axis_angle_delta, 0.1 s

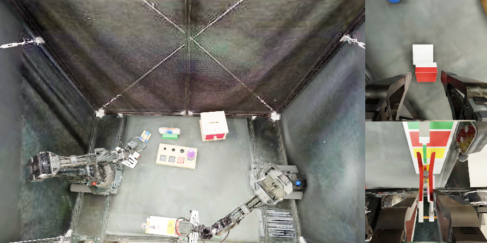R -248 24 116, 5 76 -64, -100 7 0, 19. L 103 323 39, 23 -15 -96, -56 -83 -1, 47. Camera -231 -4 1239, 44 2 -90, 3 -100 -1

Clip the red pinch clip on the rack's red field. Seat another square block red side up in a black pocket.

right position: 0.0 0.0 0.0; gripper: 0.0
left position: 0.0 0.3 -0.8; rotation: 0.87 0.32 0.37 1.5; gripper: 4.7
